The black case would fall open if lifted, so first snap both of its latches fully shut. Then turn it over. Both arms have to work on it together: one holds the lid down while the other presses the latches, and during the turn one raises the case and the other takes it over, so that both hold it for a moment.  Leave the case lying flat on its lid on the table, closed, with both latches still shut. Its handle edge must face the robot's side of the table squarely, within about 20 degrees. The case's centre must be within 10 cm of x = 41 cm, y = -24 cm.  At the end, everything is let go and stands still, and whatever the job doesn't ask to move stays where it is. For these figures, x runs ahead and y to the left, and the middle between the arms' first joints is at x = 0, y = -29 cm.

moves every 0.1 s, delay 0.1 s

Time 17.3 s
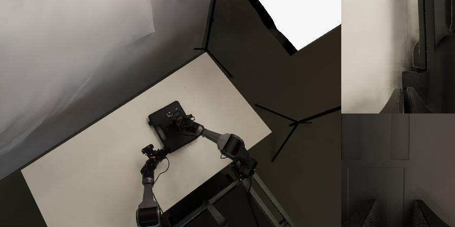C576 R511822320485595528588500547025 L487831276525585546580455540000

R501513501 L500508501
R502513501 L498504499
R502512501 L498503497
R503511500 L498503497
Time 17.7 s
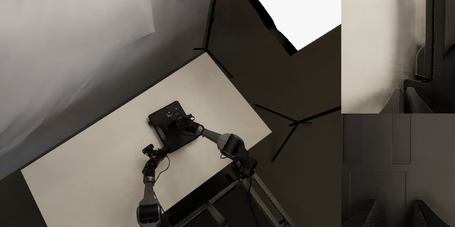C576 R510822321484594529588501547025 L488833277525585547577453543000

R503511499 L498503497
R503511499 L498502498
R504511499 L499502498
R504511499
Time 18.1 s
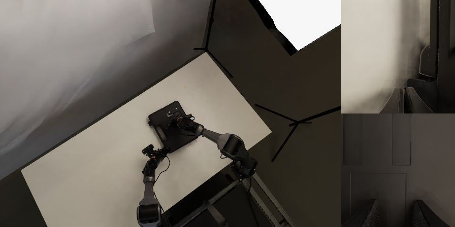C576 R510822321484594529589501546025 L488834276524585547577454544000

R504511499498501498500
R504511499498500497500
R504511499498500497500
R504511499498500497500
R504511499498501497500
R504511499498501498500 L505502503
R504511499498501498500 L510505506
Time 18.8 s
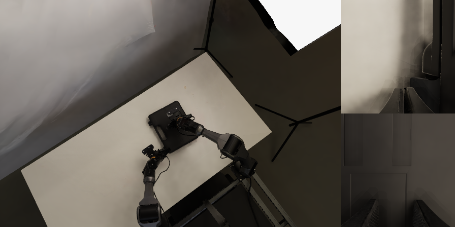C576 R510822321483594529589501546025 L488834276524585547578455543000

R504511499498500497500 L514505508
R504511499498500497500 L514503510
R504511499498500497500 L512501510
R504511499498501497500 L511499508
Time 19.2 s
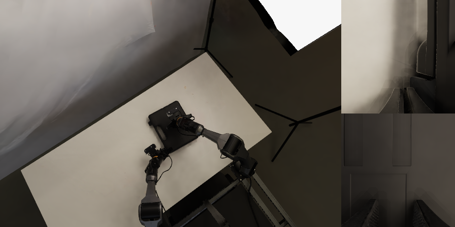C576 R510822321483594529589501546025 L491836278523586546578456544000

R504511498498501497500 L509498506
R504511497498501497500 L508499505
R504511497498500497500 L501494501
R504511497498500498500 L495490497
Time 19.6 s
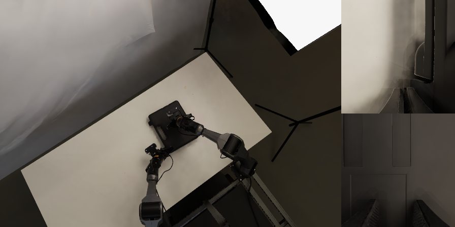C576 R510822321484594530589501546025 L491836278522586547578456544000

R504511497498500497500 L479482500
R504511497498500497500 L465474504
R504511497498500497500 L456475529501500500500
R504511497498500497500 L456478553502500501500
R504511497498500497500 L458484566502499501500
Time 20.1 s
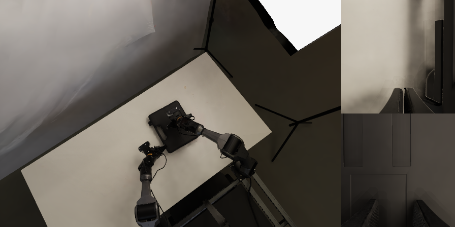C576 R510822321484594530589501546025 L480831283523585548578455543000

R504511497498500497500 L460491566
R504511497498500497500 L466497560499499500500
R504511497498500497500 L469500555
R504511497498500497500 L479502538
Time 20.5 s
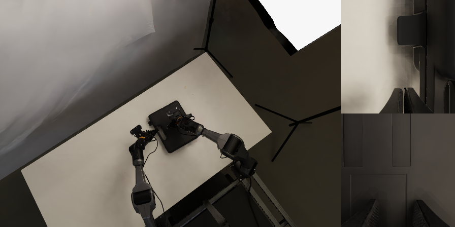C576 R510822321484594530589501546025 L468828309522584549579455542000

R504511497498500497500 L486503524
R504511497498501497500 L492502510
R504511497498500497500 L495500503
R504511497498500498500 L496498500
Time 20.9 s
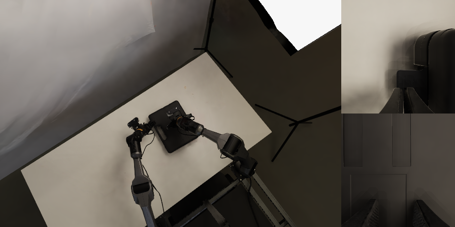C576 R510822321484594530589501546025 L466830315523585548579455542000

R504511497498500497500 L496497500
R504511497498500497500 L496496500
R504511497498500497500 L496496500
R504511497498500497500 L496497500
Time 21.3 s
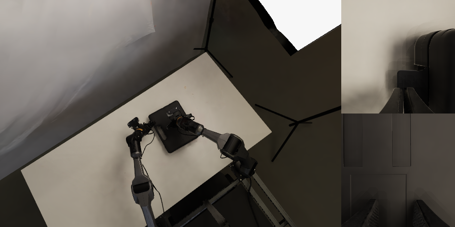C576 R510822321484594530589501546025 L465830315522585548579455542000

R504511497498500497500 L497498500
R504511497498500497500
R504511497498500497500
R504511497498500497500
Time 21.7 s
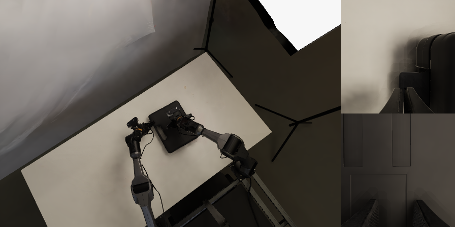C576 R510822321484594530589501546025 L465830315522585548579455543000

R504511497498500497500
R504511497498500497500
R504511497498500497500 L502505501
R504511497498500497500 L505510503
R504511497498500497500 L508516505
R504511497498500497500 L509518507501499500500
R504511497498500497500 L512514509
R504511497498500497500 L514509510
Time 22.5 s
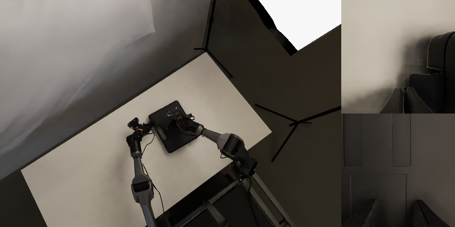C576 R510822321483594530589501546025 L465835315522586547578456544000

R504511497498500497500 L517506510
R504511497498500497500 L519501511
R504511497498500497500 L519501509
R504511496498500497500 L519502506
